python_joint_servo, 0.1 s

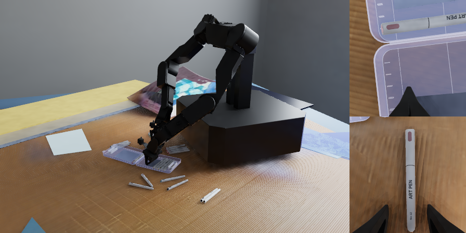R joints -38 28 108 -66 -73 -19 0, 362 -147 19, 45 33 -83, 58 -81 0, 46. L joints 33 -4 -33 25 -4 -29 -21, 483 96 15, 30 -30 -90, -79 -61 -6, 0. Camera 908 1682 881, -32 -88 -34, -94 35 0
right.servo_j([-0.656, 0.489, 1.883, -1.150, -1.279, -0.324, 0.008])
right.gripper.move(0.046)
left.servo_j([0.575, -0.069, -0.569, 0.438, -0.069, -0.515, -0.362])
left.gripper.move(0.000)

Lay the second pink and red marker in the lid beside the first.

right.servo_j([-0.656, 0.485, 1.880, -1.141, -1.280, -0.322, 0.004])
left.servo_j([0.576, -0.065, -0.568, 0.428, -0.067, -0.515, -0.382])
